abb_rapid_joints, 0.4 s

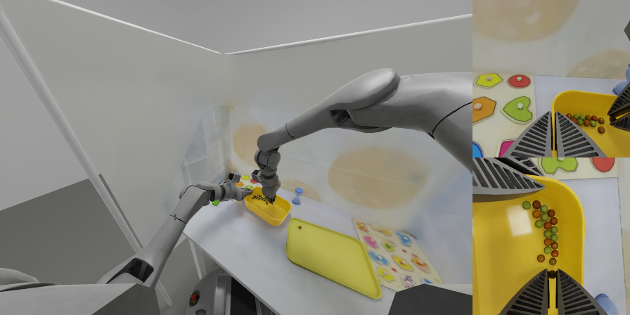R joints 41 -14 -138 -85 129 -53 -26, 417 -173 38, 25 -24 -94, 68 -64 34, 10. L joints 57 13 20 -102 -14 50 -25, 479 -62 53, 57 -66 -49, -68 -71 17, 4. Base. Camera -126 24 592, 89 0 -46, 0 -100 0
T_ROB_R: MoveAbsJ [41.2,-13.5,-138.5,-84.5,128.5,-52.6,-25.9], vmax, fine, tool0;
T_ROB_R: g_MoveTo 10.4;
T_ROB_L: MoveAbsJ [57.3,12.9,19.7,-102.3,-13.9,50.4,-25.1], vmax, fine, tool0;
T_ROB_L: g_MoveTo 3.8;
Set_base [0.0,0.0,0.0];

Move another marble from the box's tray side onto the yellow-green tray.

T_ROB_R: MoveAbsJ [49.4,-21.3,-137.7,-96.9,137.3,-57.2,-33.2], vmax, fine, tool0;
T_ROB_R: g_MoveTo 6.2;
T_ROB_L: g_MoveTo 0.0;
Set_base [-0.2,-0.1,0.0];
